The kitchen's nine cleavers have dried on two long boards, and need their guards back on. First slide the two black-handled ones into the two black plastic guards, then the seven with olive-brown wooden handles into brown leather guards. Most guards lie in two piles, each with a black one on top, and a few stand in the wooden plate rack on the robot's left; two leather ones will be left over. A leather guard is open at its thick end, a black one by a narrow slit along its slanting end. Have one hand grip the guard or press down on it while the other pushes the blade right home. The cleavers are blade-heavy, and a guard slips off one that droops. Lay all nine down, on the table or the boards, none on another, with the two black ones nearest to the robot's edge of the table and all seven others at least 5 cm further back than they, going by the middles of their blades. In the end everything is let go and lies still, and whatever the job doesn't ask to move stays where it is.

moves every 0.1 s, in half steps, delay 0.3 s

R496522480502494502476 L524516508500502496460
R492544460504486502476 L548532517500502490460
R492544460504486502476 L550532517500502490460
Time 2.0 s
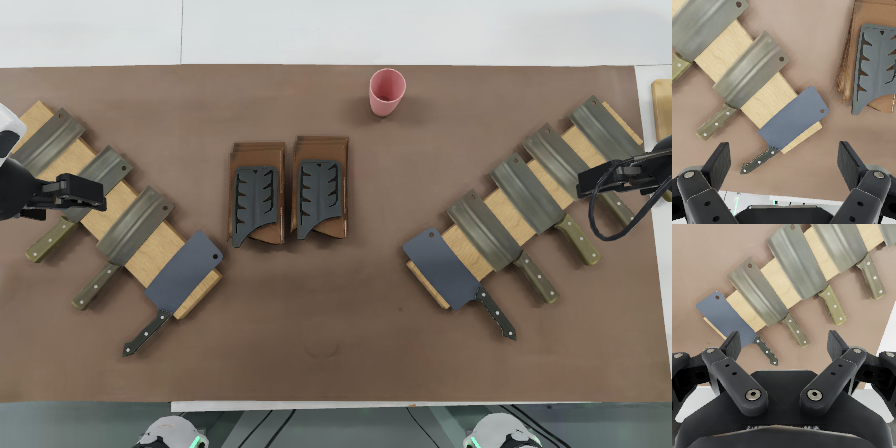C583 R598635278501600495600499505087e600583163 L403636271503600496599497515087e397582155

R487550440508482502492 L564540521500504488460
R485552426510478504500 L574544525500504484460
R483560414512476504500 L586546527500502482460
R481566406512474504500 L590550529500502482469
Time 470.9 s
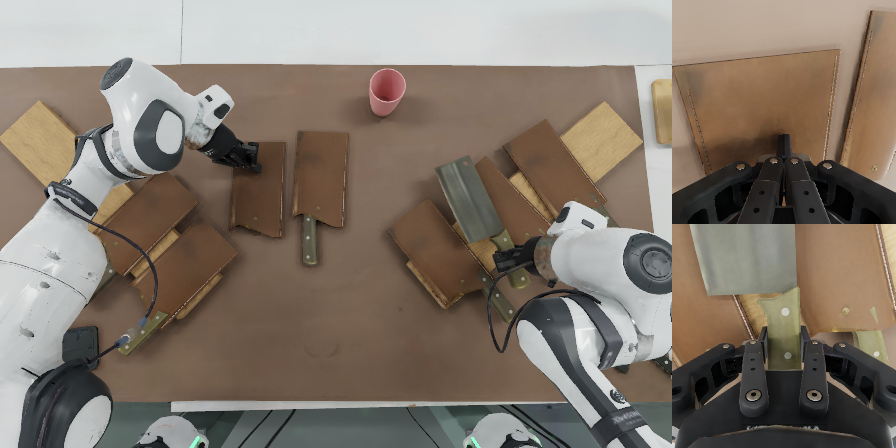C583 R585696257497600509595501530034e607580145 L453711308546587480588453500000e402617207

R444474487506508500490 L500518504
R442472487506508500490 L500518504
R438472485506510500490 L500518504
R428474481506510502490 L500518504
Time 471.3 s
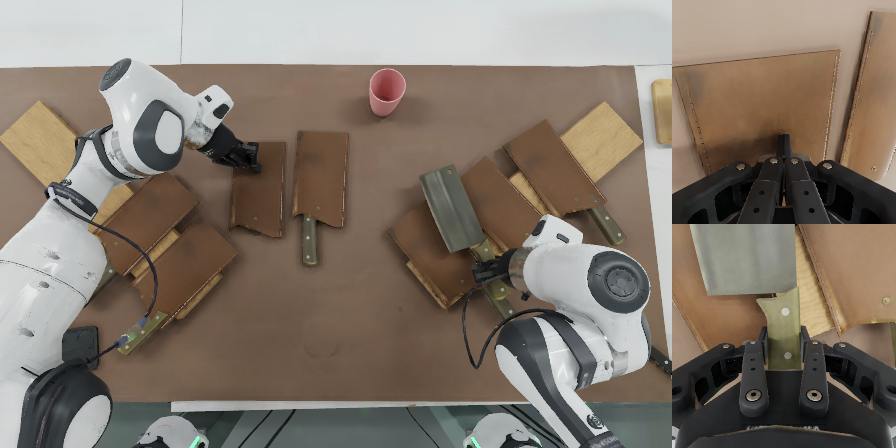C583 R575696251497600509596501527034e607580143 L453712308546586480588453500000e401617207

R444474487504508502490 L500518504
R440474485504508502490 L500518504
R434474483504510502490 L500518504
R422472477504510502490 L500518504
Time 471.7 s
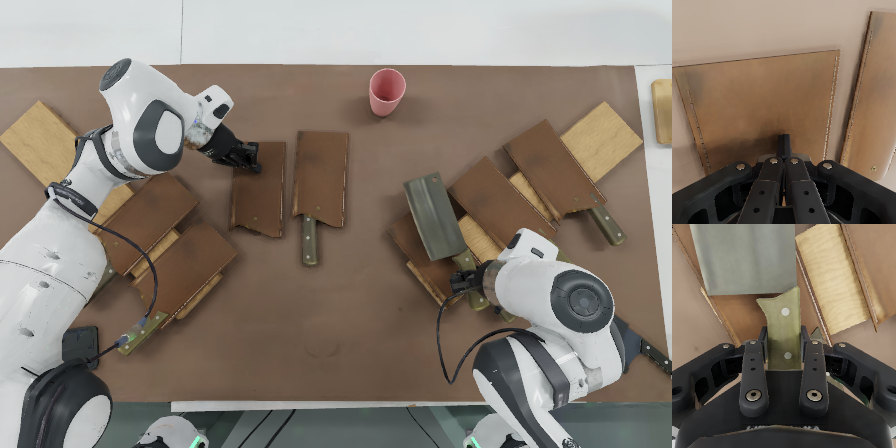C583 R564696246498600509597500523034e606580141 L453712308546586480588453500000e401617207

R436472485504508502490 L500518504
R434474483502508502490 L500518504
R430474481502510504490 L500518504
R420474475500512504490 L500518504
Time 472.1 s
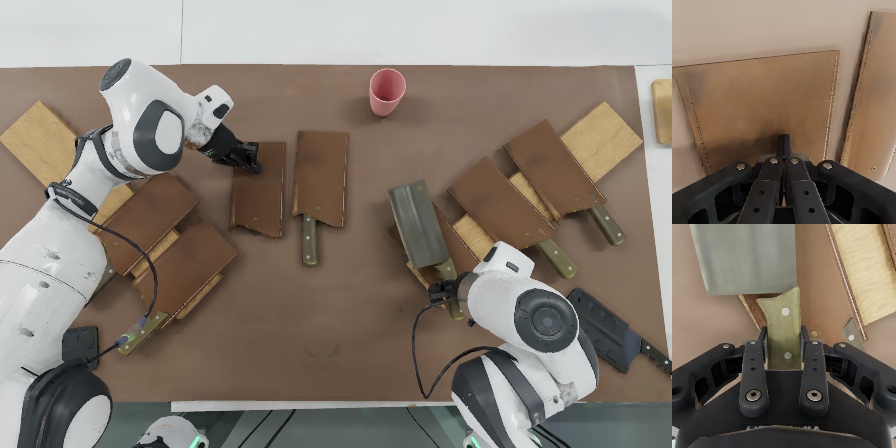C583 R554696241499599510598499520034e605580140 L453712308546586480588453500000e401617207

R434474483500510504490 L500518504
R428476481500508504490 L500518504
R422476479498510504490 L500518504
R410478475498512504490 L500518504
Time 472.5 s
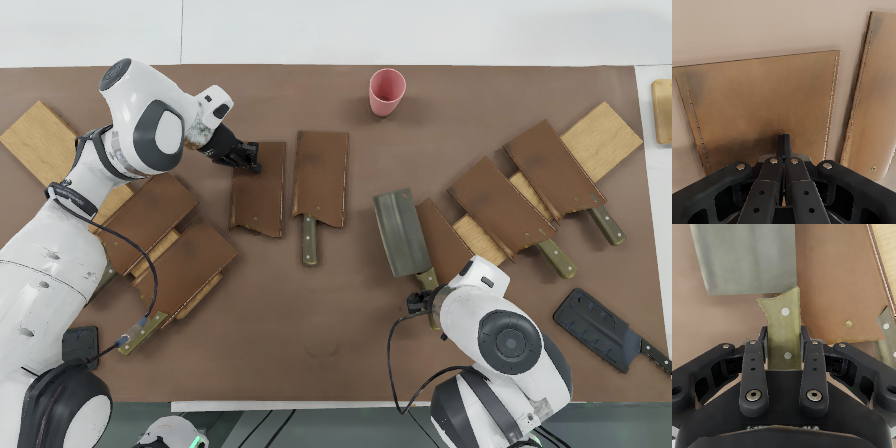C583 R545696236500599511598499517034e604580139 L453712308546586480588453500000e401617207

R424478485498510504490 L500518504
R418480487498510504490 L500518504
R414484487496510504490 L500518504
R402488483496510504490 L500518504
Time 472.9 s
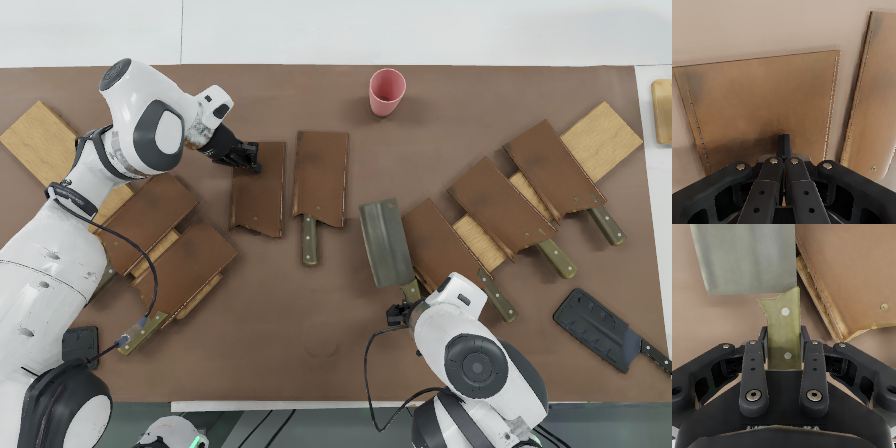C583 R536695230500599512599499514034e603580138 L453712308546586480588453500000e401617207

R414490491494508504490 L500518504
R408494489494510502490 L500518504
R404496489494510502490 L500518504
R392498483494512502490 L500518504
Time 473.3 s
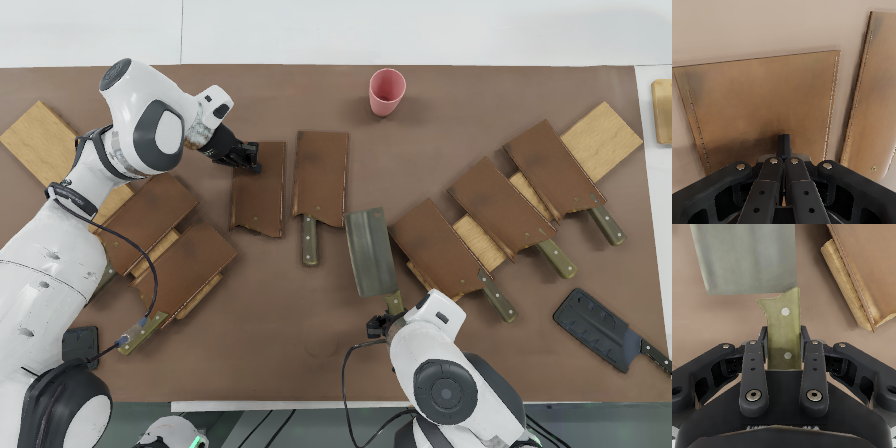C583 R526695225499599513599499511034e601580139 L453712308546586480588453500000e401617207

R408496491494508502490 L500518504
R406498489494508502490 L500518504
R404498487494510502490 L500518504
R394498481494512502490 L500518504
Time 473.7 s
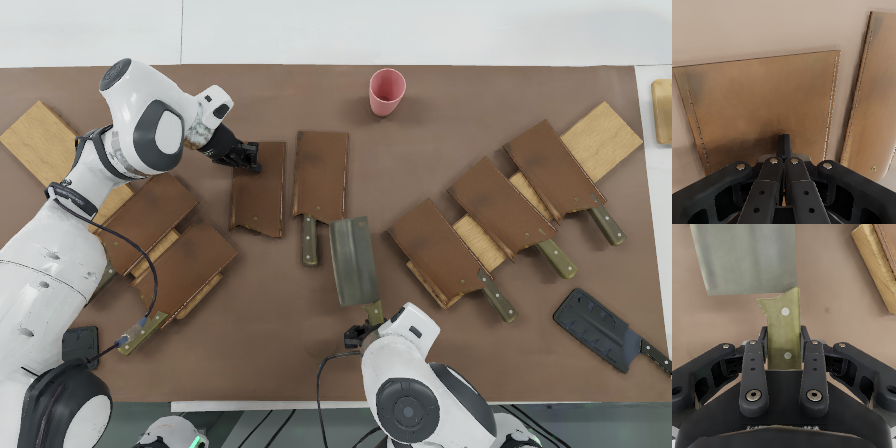C583 R516696220500599513600499507034e598580141 L453712308546586480588453500000e401617207

R410496489494508502490 L500518504
R406498489494508502490 L500518504
R402500489494510500490 L500518504
R392500483496510500490 L500518504
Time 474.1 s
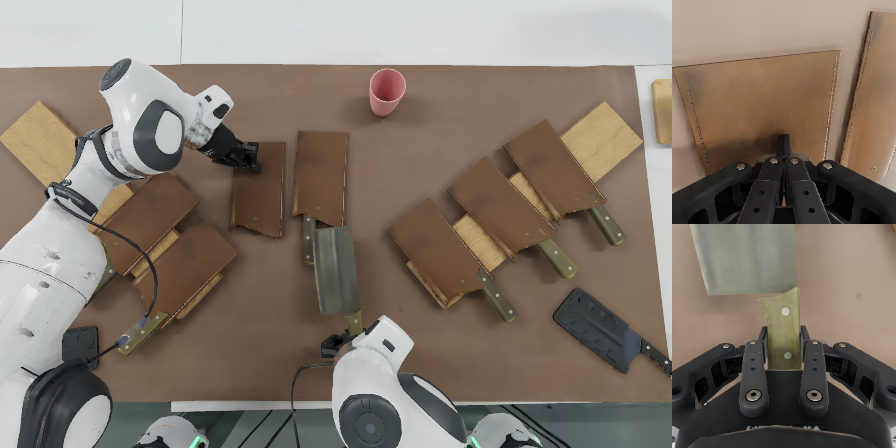C583 R506697215499599512600500504034e593580144 L453712308546586480588453500000e401617207

R408500491496508500490 L500518504
R406502491496508500490 L500518504
R406506491496508498490 L500518504
R404504491498508498490 L500518504
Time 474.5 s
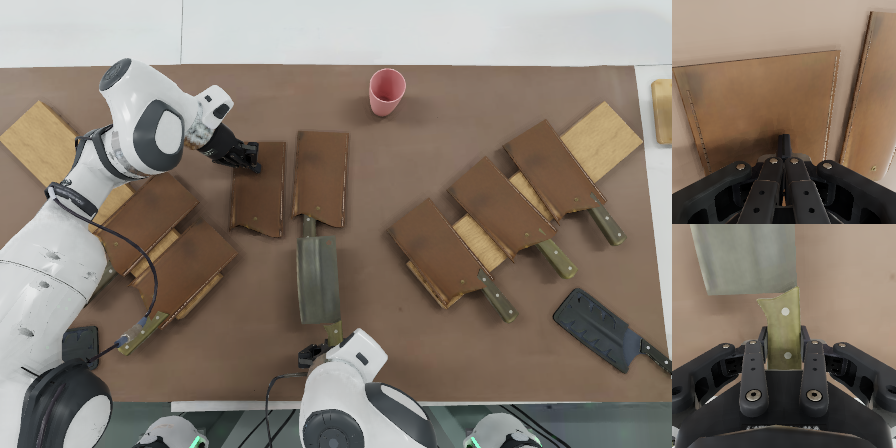C583 R494698209499599511600501500034e588581148 L453712308546586480588453500000e401617207

R396512485496508500490 L500518504
R396518483496510500490 L500518504
R414516493496508500490 L500518504
R422522501496506498490 L500518504
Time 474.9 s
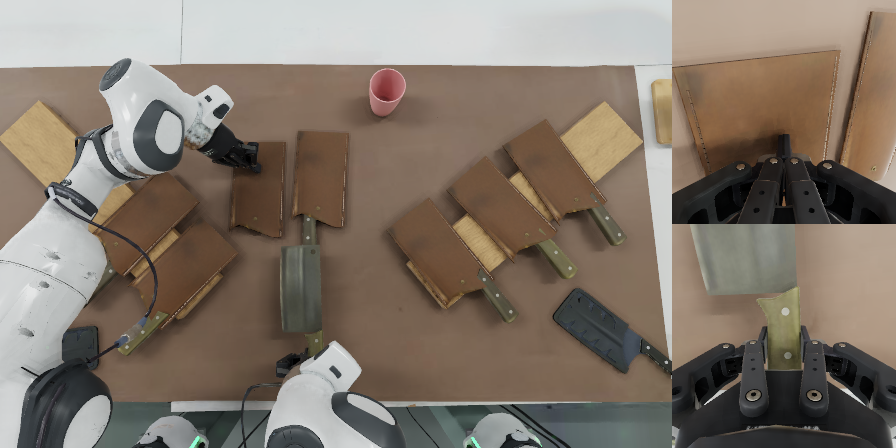C583 R485699205500599511600501497034e583583151 L453712308546586480588453500000e401617207

R430524509496506498490 L500518504
R438520513498506498490 L500518504
R442522517 L500518504
R446520519 L500518504
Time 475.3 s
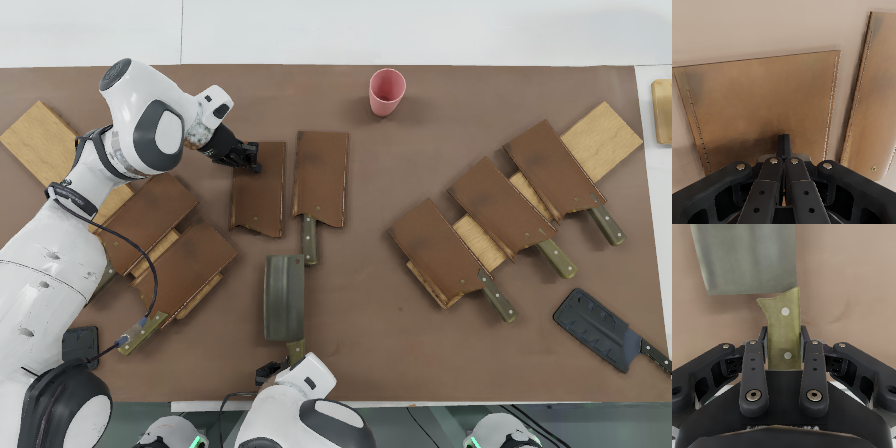C583 R476703201500599510600501495034e576585156 L453712308546586480588453500000e401617207

R450518521 L500518504
R452516523 L500518504
R456512523 L500518504
R458512523 L500518504
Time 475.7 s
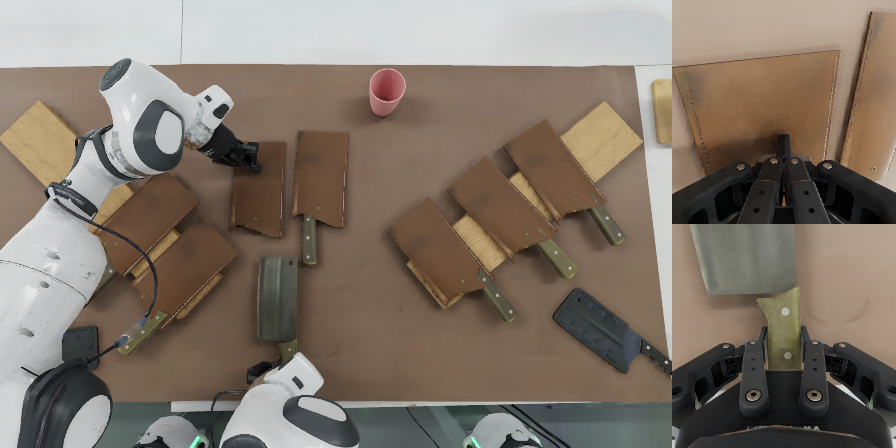C583 R473706200501599510600500494034e573587158 L453712308546586480588453500000e401617207

R458512523 L500518504
R458512525 L500518504
R460512524 L500518504
R462508524 L500518504
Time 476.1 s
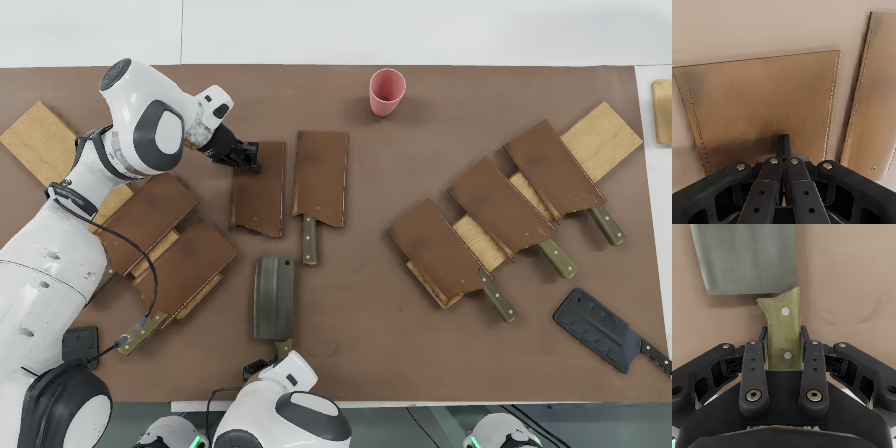C583 R471708200501599510600499494034e570588160 L453712308546586480588453500000e401617207

R466506524 L500518504
R468502524 L500518504
R468502522 L500518504
R470500522 L500518504
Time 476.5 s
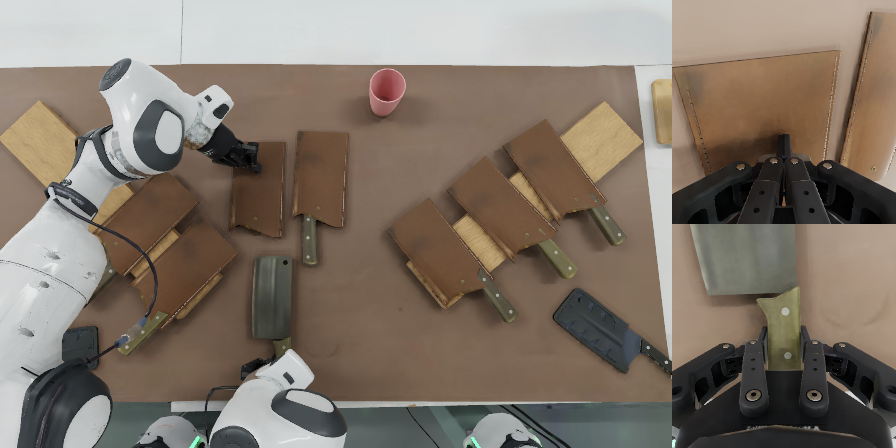C583 R470710201502600510600499494034e569589161 L453712308546586480588453500000e401617207

R470500522 L500518504
R470500522 L500518504
R470500524 L500518504
R470500524 L500518504
R472502522 L500518504
R476502520 L500518504
R478500518 L500518504
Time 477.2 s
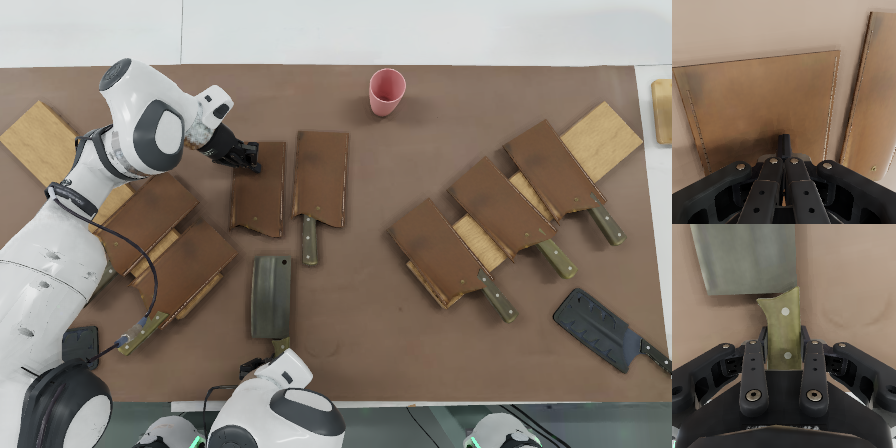C583 R469709201501600510600499494034e569589162 L453712308546586480588453500000e401617207

R480498518 L500518504
R480496516 L500518504
R484498514 L500518504
R488500512 L500518504
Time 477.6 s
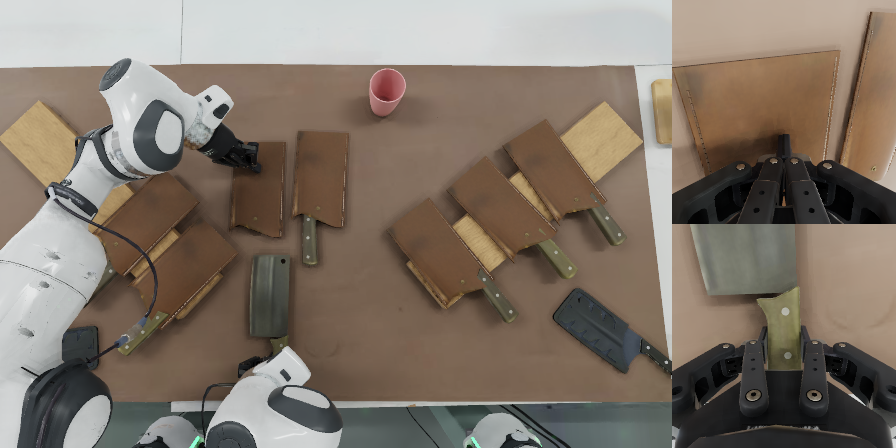C583 R468710202501600510600500494034e568590162 L453712308546586480588453500000e401617207

R488500512 L500518504
R490498512 L500518504
R488498510 L500518504
R490498510 L500518504
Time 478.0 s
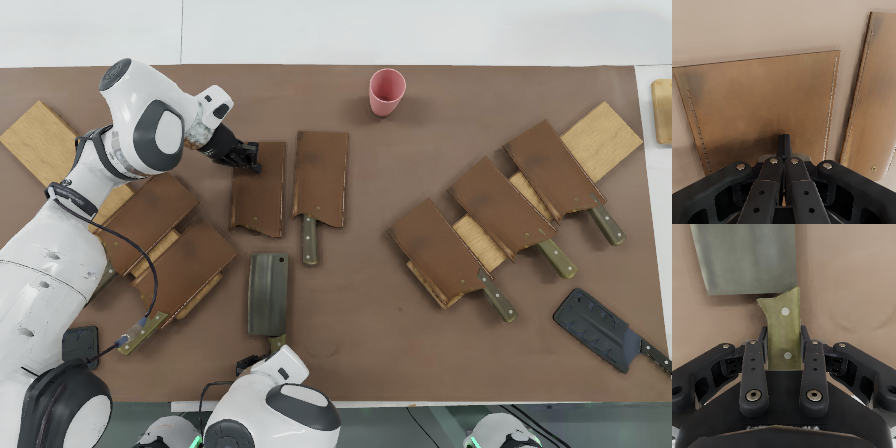C583 R467710202501600510600500493034e567590163 L453712308546586480588453500000e401617207

R490498510 L500518504
R490498510 L500518504
R490498510 L500518504
R490498510 L500518504
R492500510 L500518504
R494502506 L500518504
R498502504 L500518504
L500518504
L500518504
L500518504
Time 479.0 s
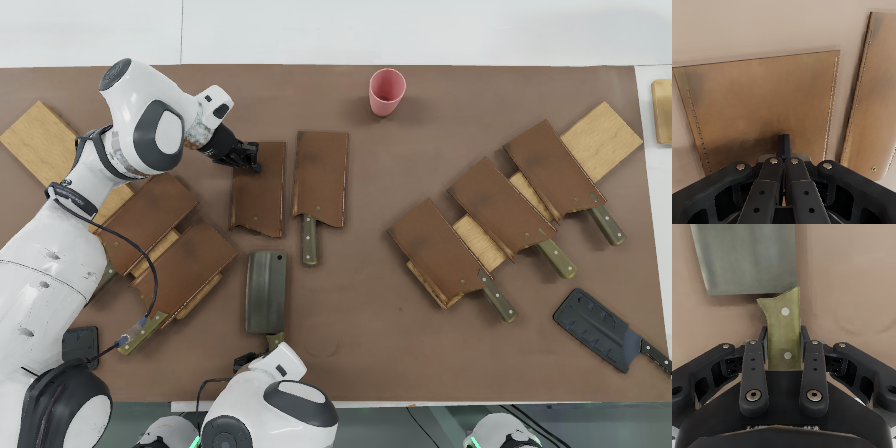C583 R466710204500600510600500493034e567591163 L453712308546586480588453500000e401617207

L500518504
L500518504
R494504502 L500516502
R486508506 L500514500
R478512508 L500514500
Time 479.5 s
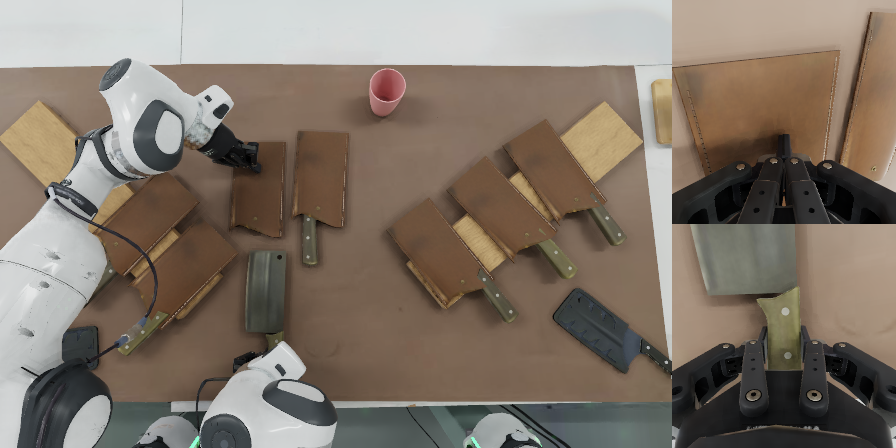C583 R466710204501600510600500493034e566591164 L453712308546586480588453500000e401617207

R474516510502500500490 L500514500
R472514510 L500514500
R474512508 L500514500
R476508508 L500514500
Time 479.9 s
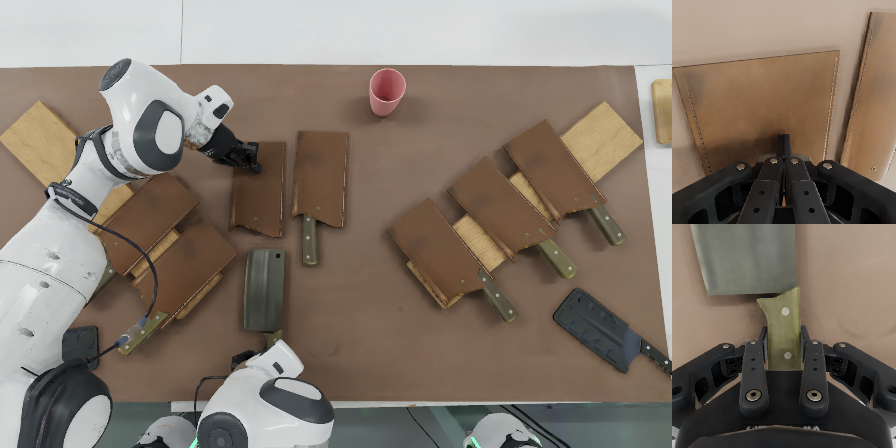C583 R464711205501599510600500493034e565592165 L453712308546586480588453500000e401617207

R478504510 L500514500
R484502510 L500514500
R488502510 L500514500
R494502510 L500514500
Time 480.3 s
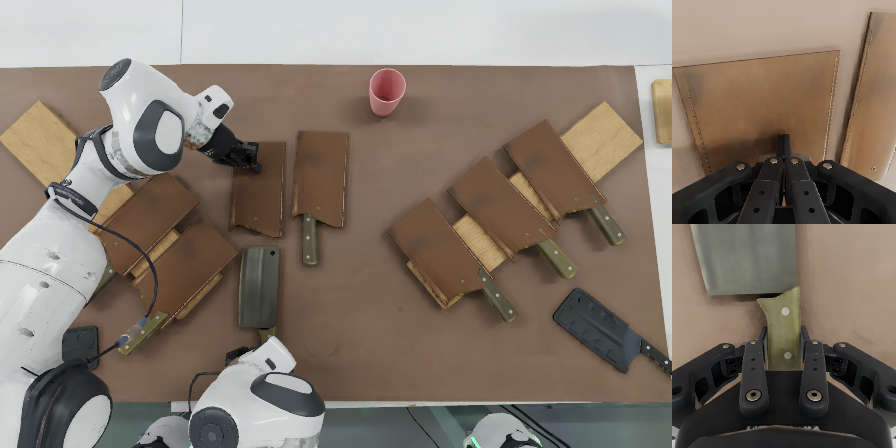C583 R461712206501599511600500493034e562594166 L453712308546586480588453500000e401617207

R496502510 L500514500
R498502510 L500514500
R498502510 L500514500
R498502516 L500514500
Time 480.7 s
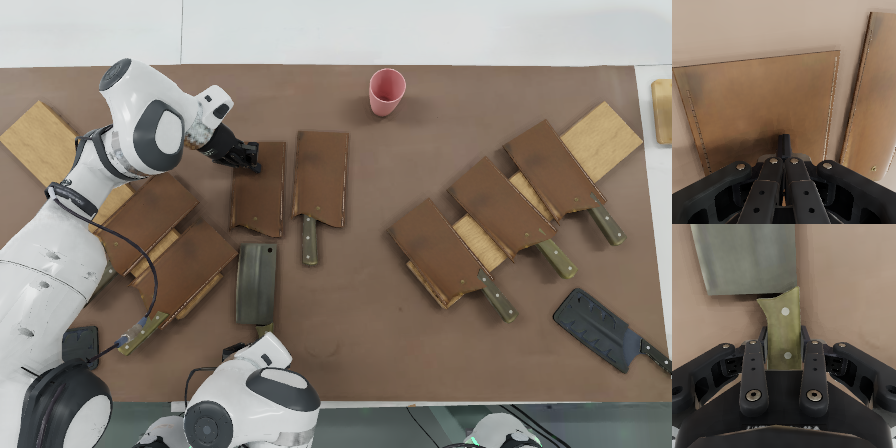C583 R459712208501599511600500492034e561595167 L453712308546586480588453500000e401617207

R498502520 L500514500
R498502526 L500514500
R498504530 L500514500
R498504532 L500514500
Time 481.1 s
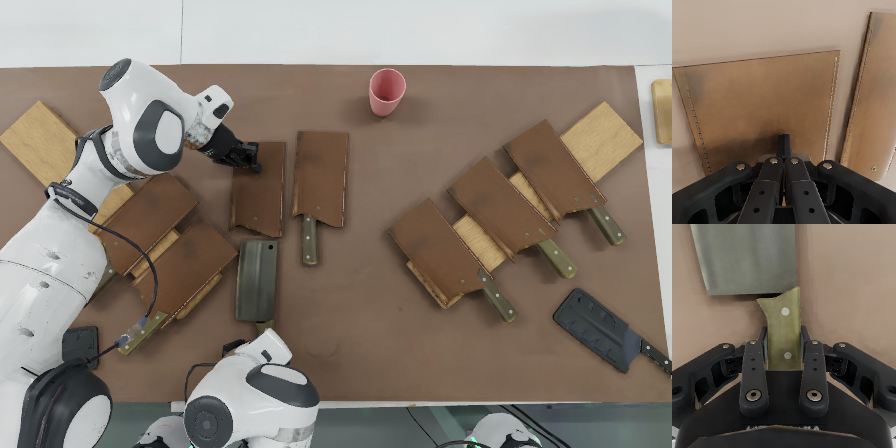C583 R459712210501599511600500491034e561596168 L453712308546586480588453500000e401617207

R498504534498494500490 L500514500
R498504534498494500490 L500514500
R498504534498494500490 L500514500
R498504534498494500490 L500514500
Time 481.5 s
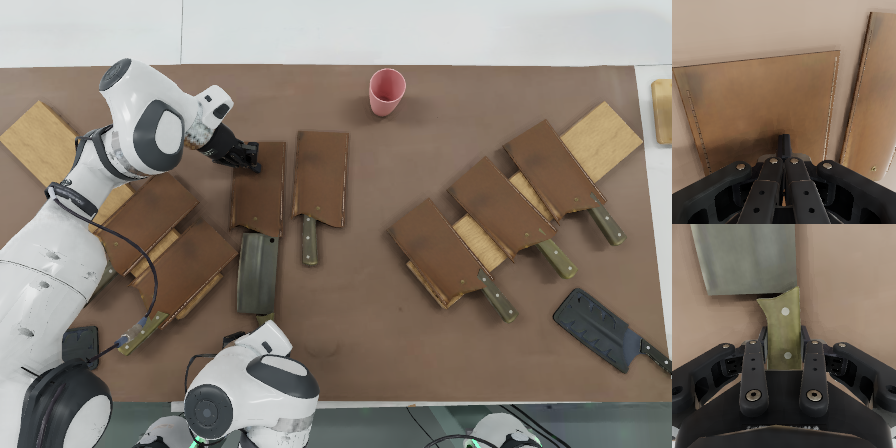C583 R459713215501599512600500490034e560597170 L453712308546586481588453500000e401617207

R498504532498494500490 L500514500
R498504528498494500490 L500514500
R498502522498494500490 L500514500
R498502520498494500490 L500514500
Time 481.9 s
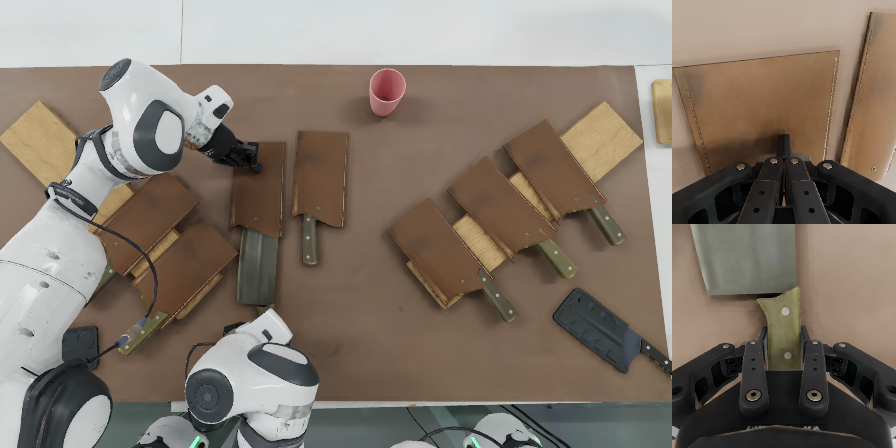C583 R459713219501599512599500490034e559598171 L453712308546586481588453500000e401617207

R498502520498494500490 L500514500
R500502522498494500490 L500514500
R500502520496494500490 L500514500
R500502514496494502490 L500514500
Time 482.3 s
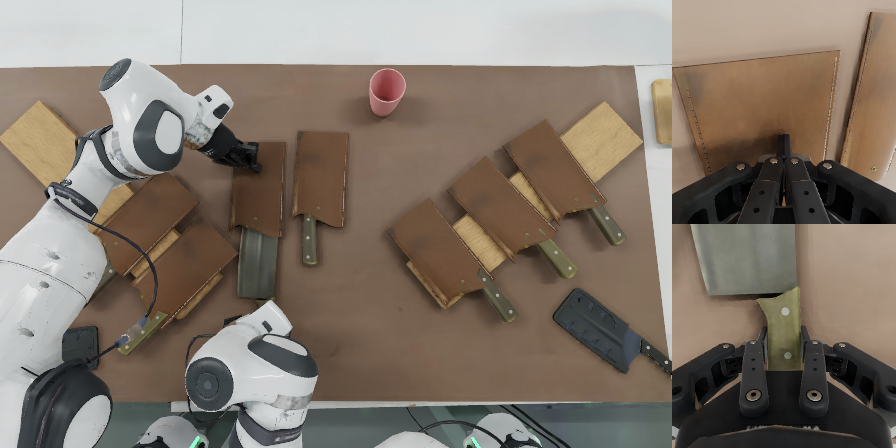C583 R459713222501599512599500490034e558599172 L453712308546586481588453500000e401617207

R500502508496494502490 L500514500
R498502502496494502490 L500514500
R498502500498494502490 L500514500
R498502500498494502490 L500514500
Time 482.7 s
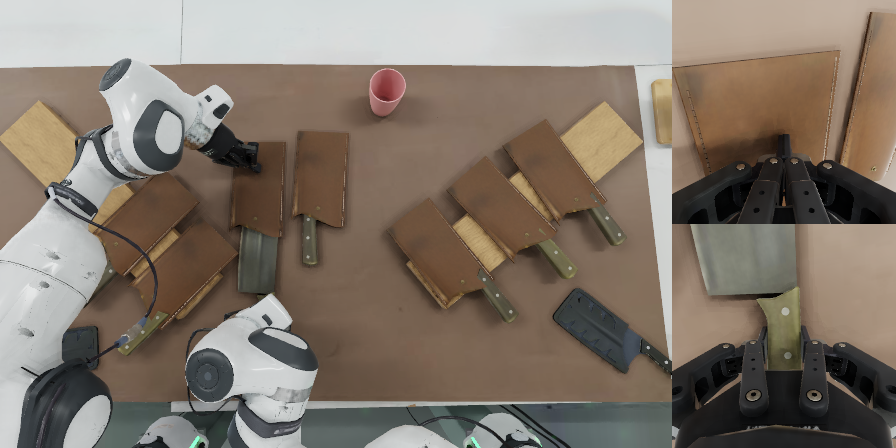C583 R459713225501599512599500490034e558599173 L453712308546586481588453500000e401617207

R498502500498494502490 L500514500
R498502500498494502490 L500514500
R498502500498494502490 L500514500
R498502500498494502490 L500514500
L500514500
L500514500
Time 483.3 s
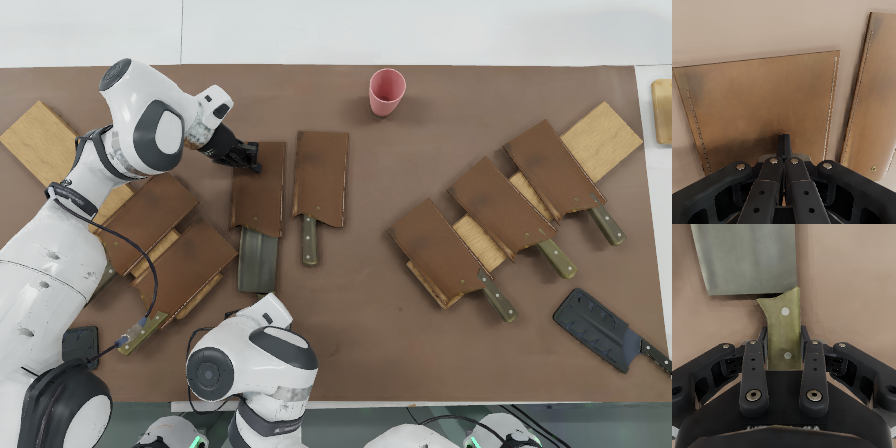C583 R459713225501599512600500492034e558599173 L453712308546586481588453500000e401617207

R496500498 L500514500
R496500496 L500514500
R498500496 L500514500
R498502496 L500514500
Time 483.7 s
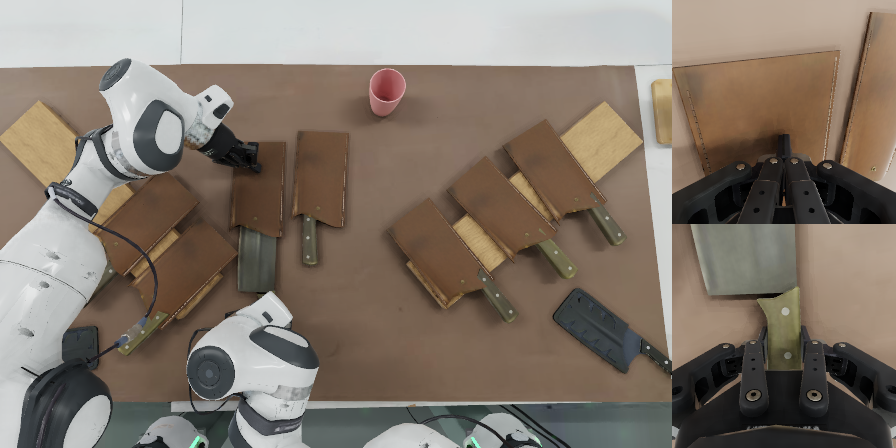C583 R459713225501599512600500493034e558600173 L453712308546586481588453500000e401617207

R498502496 L500514500
R498502514 L500514500
R498502532 L500514500
R497502556 L500514500
R495502576 L500514500
R495504584 L500514500
R495506586 L500514500
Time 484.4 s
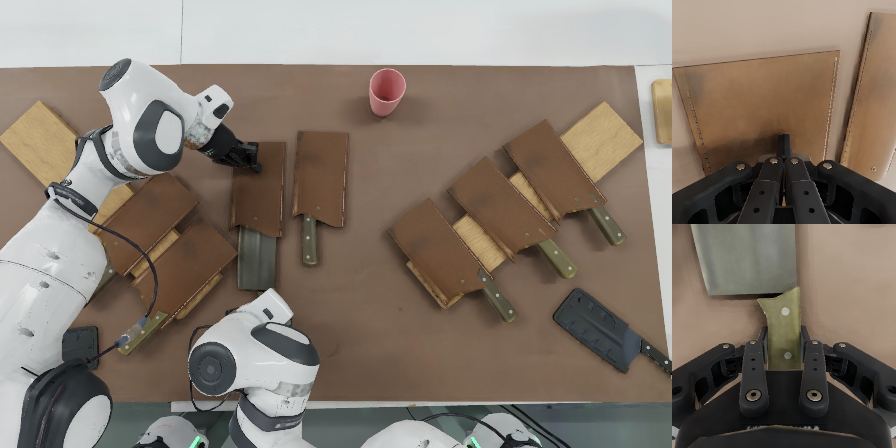C583 R460713230500599512600500494034e558601175 L453712308546586481588453500000e401617207

R493506584 L500514500
R491504582 L500514500
R491504578494502500490 L500514500
R491502574494502500490 L500514500
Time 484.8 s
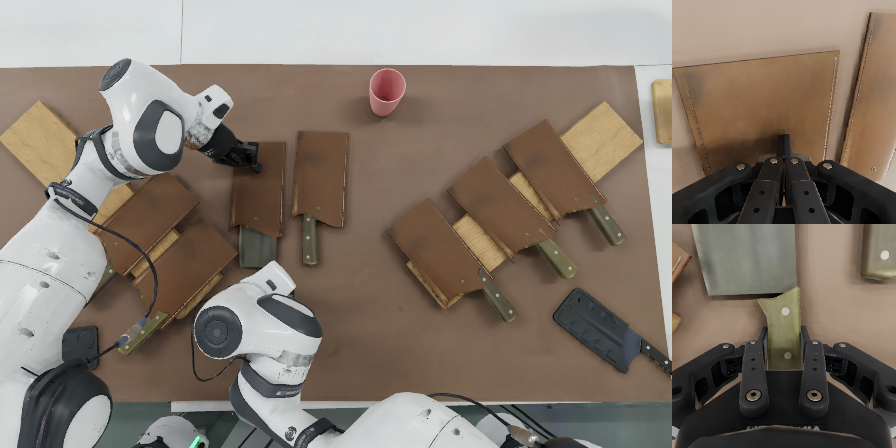C583 R460714243500599513600501494034e557604180 L453712308546586481588453500000e401617207

R491502550494502500490 L500514500
R490502540 L500514500
R490502538 L498514498
R492500526 L498514498
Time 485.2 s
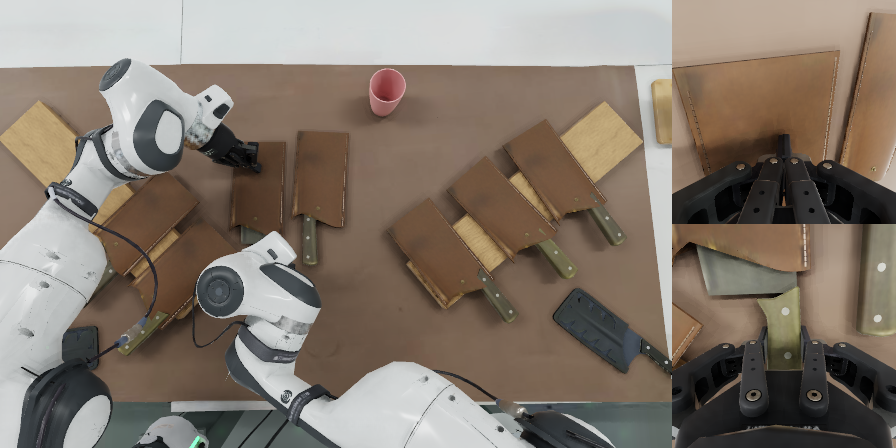C583 R460714255501599513600500493035e554609184 L453712308547586481588453500000e401617207

R494500524 L498514498
R494500522 L498514498
R494500514 L498514498
R496502516 L498514496
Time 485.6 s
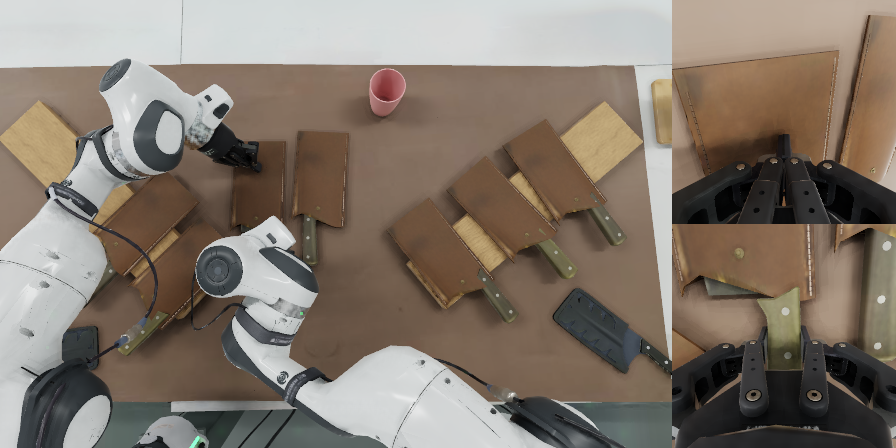C583 R460715261501599513600500493034e553613187 L453712308547586481588453500000e401617207

R496502520 L498514496
R496502524 L498514494
R496502528 L498514494
R496500528 L498514494
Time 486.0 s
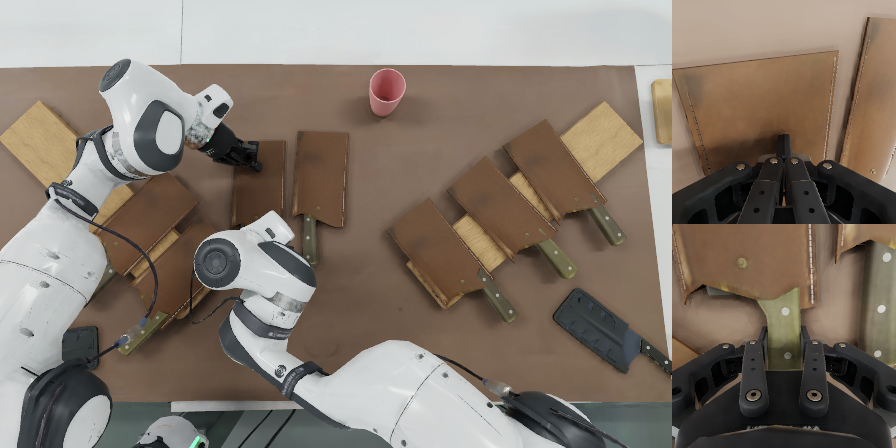C583 R459715262501599512600500493034e552615188 L453712309547586482588452500000e401617207

R496500522 L498514494
R496498510 L498514494
R496500508 L498514492
R496500506 L498514492
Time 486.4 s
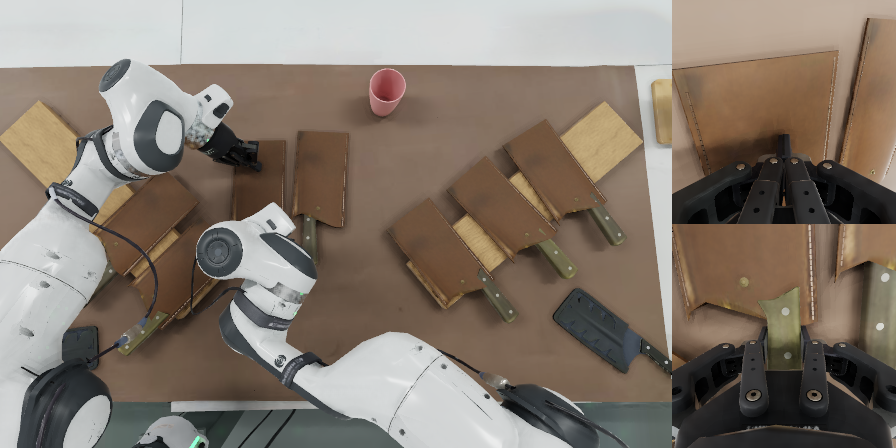C583 R460715266501599512600500493034e552617189 L453712309547587482588452500000e401617207

R496500506 L498514492
R496500506 L498514492
R496500506 L498514492
R496500506 L498514492
R496500506 L498514490
R496500506 L498514490
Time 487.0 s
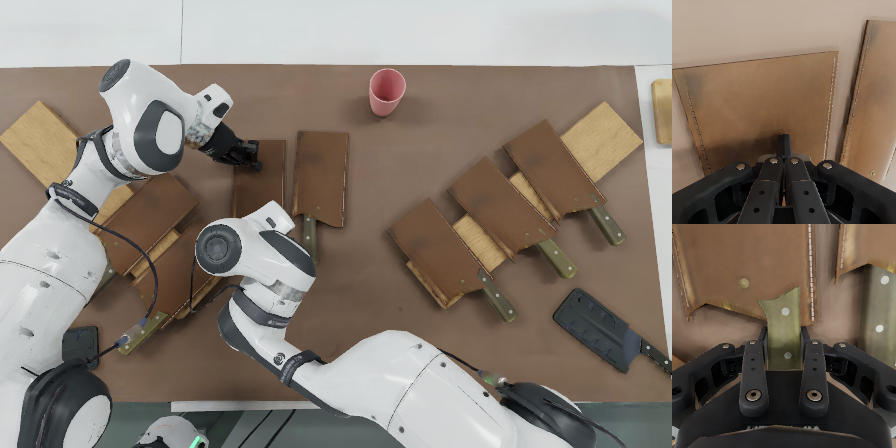C583 R460715266501599512600500493034e551617190 L453712309547587482588452500000e401617207

R498500506 L498514490
R498500506 L498514490
R498500506 L498514490
R498500506 L498514488
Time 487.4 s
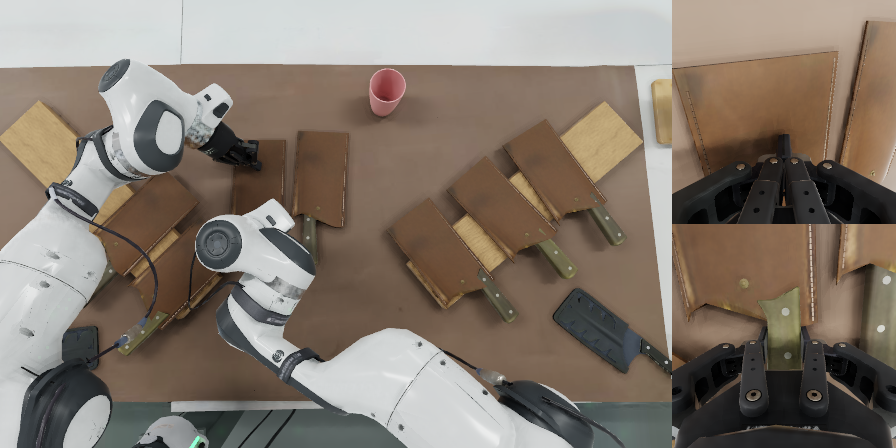C583 R459715266501599510600500493034e551618190 L453712309547587483588452500000e401617207

R500500506 L498514488
R500500504 L498514488
R500500504 L498514488
R500500504 L498514488
R500500504 L498514488
R500500504 L498514488
R500500504 L498514488
R500500502500500500519 L498514488
R500500500500500500519 L498514488
R500500500500500500519 L498500490
R500502498500500500512 L500484492
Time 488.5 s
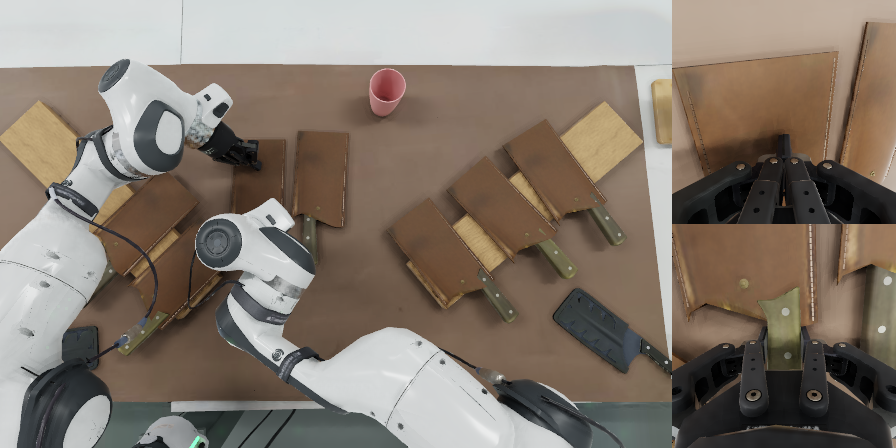C583 R459715266501600510600500493034e551618190 L453712309547587483588452500000e401617207

R500508488 L500470496
R500514482 L500456498500500500500
R500498478 L494440500
R498480476 L490424502
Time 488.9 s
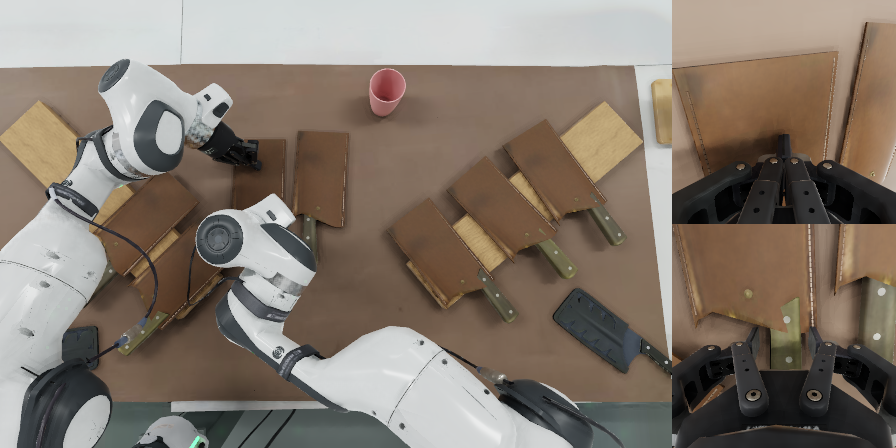C583 R459713269500599511600501493053e551618190 L453712309547587483588452500000e401617207

R500466476 L466410492502504502500
R504456474 L444404481502506504500
R510454472 L430406471504508506500
R512454470 L417424451506512510540
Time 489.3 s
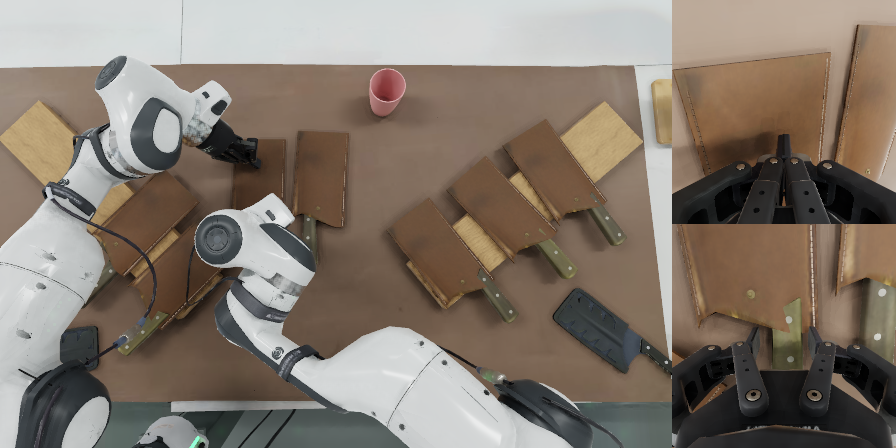C583 R458711269499599512600502493053e551618190 L452706310547587484588452499000e400615206

R512454470 L413442431508516512540
R510456470 L411456415508518516540
R512466472 L427466425506514516540
R504468474500496498500 L425468425508514516537
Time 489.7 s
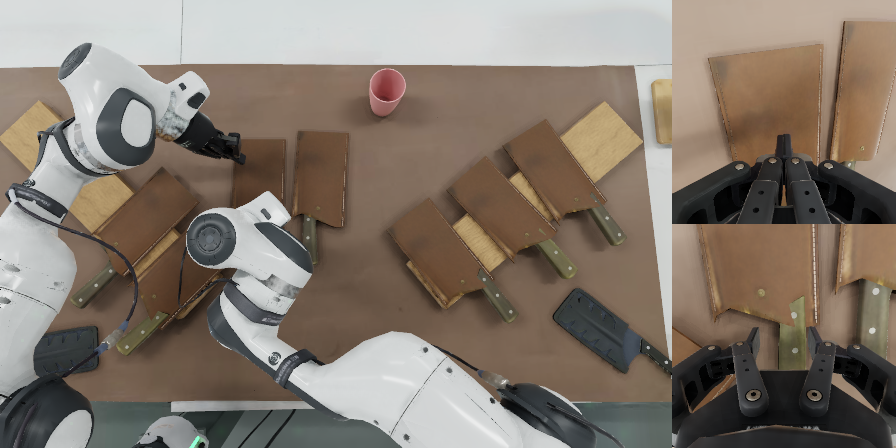C583 R457706268498599512600502493053e551617189 L444699308546587484588452493014e398610202

R498468476502494500500 L421468425512516518525
R494466476504492500500 L411470421514518520513
R496470478502494500500 L423470433510514518500
R486474482506492502460 L423466429510514518500
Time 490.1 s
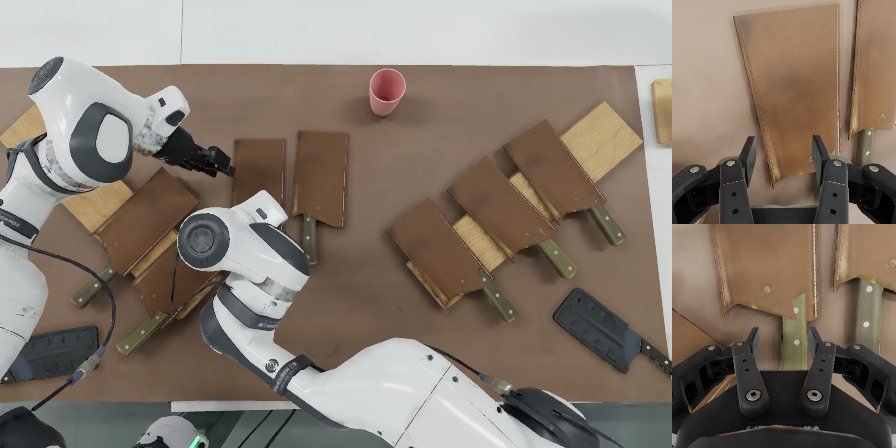C583 R456701268498599513600503494053e552616188 L435697300543589484588455485062e397602195

R476478488510488504460 L419466427512514518500
R468478490512484506460 L413468423514516518500
R478484490510488504465 L425468433512514516500
R478484492512488502481 L423466429510514516500
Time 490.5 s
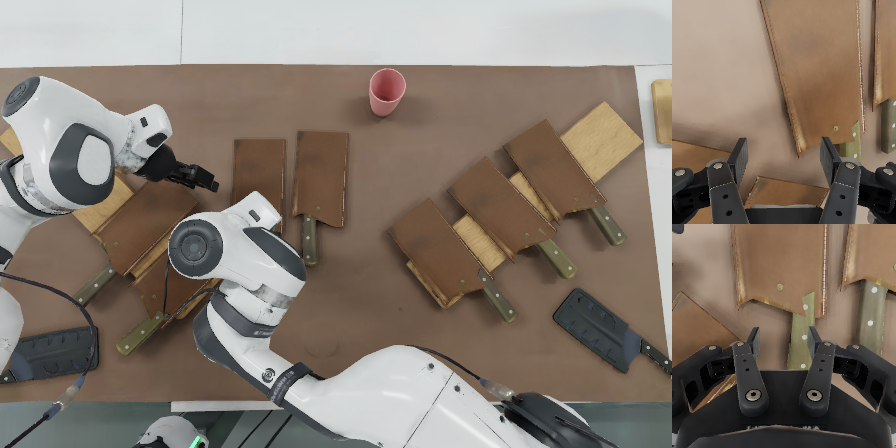C583 R451696267493599516600507500028e551615187 L425696291537592486589461476063e395595185

R474484494514486504488 L421466427512516518500
R466482496518484504500 L413468423512516518500
R476488494514486502500 L427468433512514516500
R474490494514486502500 L425466431512514516500
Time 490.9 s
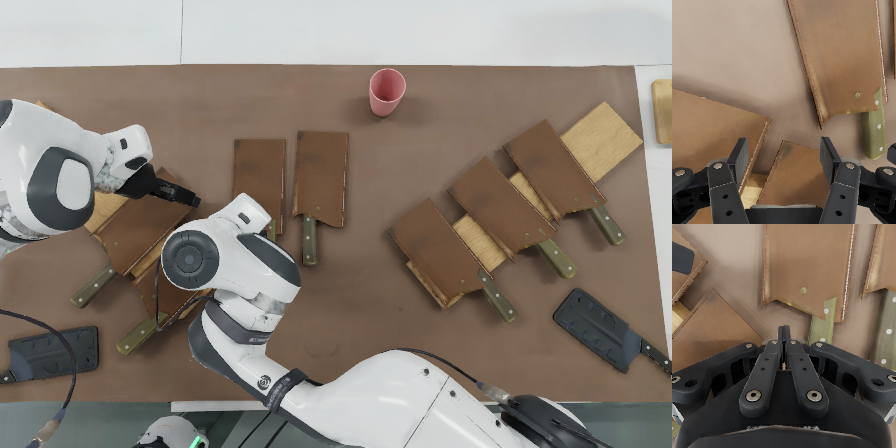C583 R446694268488597519599511507001e551615186 L417694284533594488588465469063e395590178

R472490498516486504500 L423466429512516518500
R464490500518484506500 L417466423512516518500
R474496498514486504500 L431468435510512516500
R470502496514486504500 L429466431512514516500
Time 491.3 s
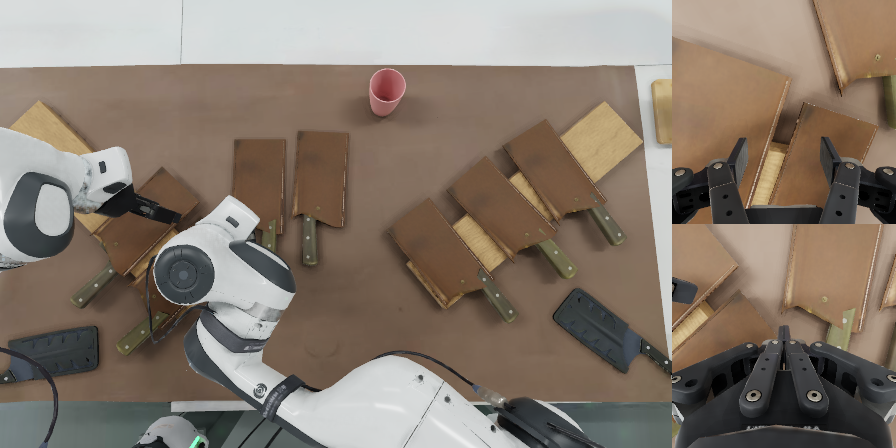C583 R440691268482595525598515515001e550615185 L408693276528596491587471461063e394586169

R466504498514484504500 L425468429512516516500
R460504498516484506500 L417466423514516518500
R468506496514486504500 L431468435512512516500
R464506498514486504500 L429466431512514516500
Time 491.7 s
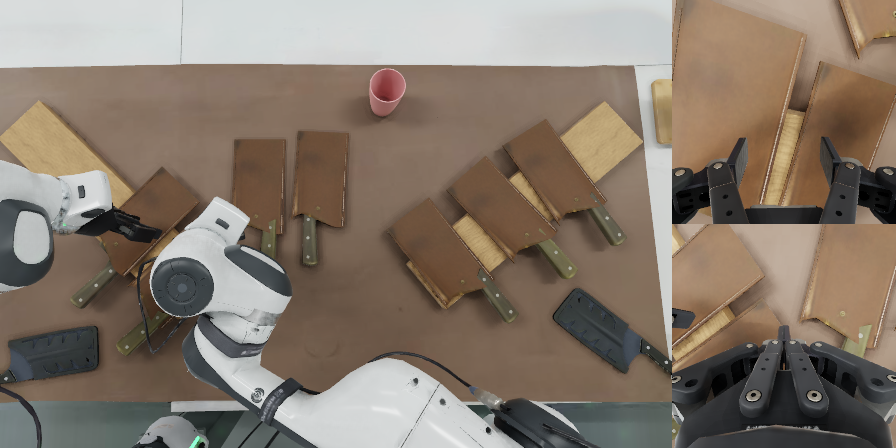C583 R434688269475592530595518524001e549615185 L399692268523597493585476453063e394584160

R458506499516484506500 L427466429512516516500
R448506501518482508500 L421466423514518516500
R460508500514486504500 L437468439510512514500
R454512503516484506500 L437468435512512514500
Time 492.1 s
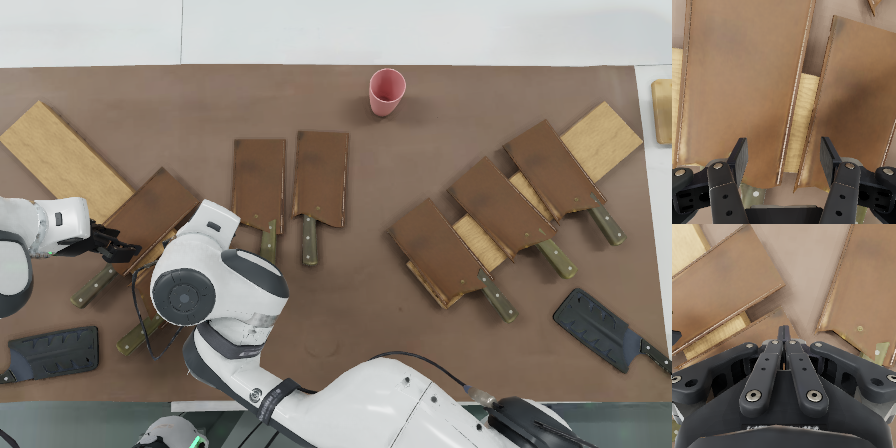C583 R427688270467588534592521534001e548617185 L388690259518598497582484445063e394581150

R444512505518482508500 L433468433512514514500
R444514505518482510500 L435470437512514514500
R432520505520478512500 L431474433512514514500
R420522505524474514500 L429478429512514516500
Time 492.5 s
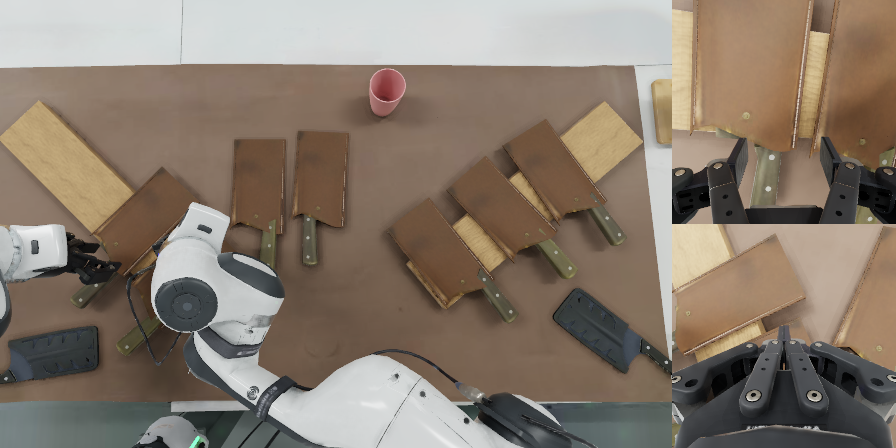C583 R420688271460583538587522544001e545621186 L379689252514599501579489439063e394581141

R438520503518480510500 L447480445510510514500
R438520503516482510500 L465494458508508510500
R440518503516482510500 L480506470506506508500
R440512503516482510500 L484512478504504508500
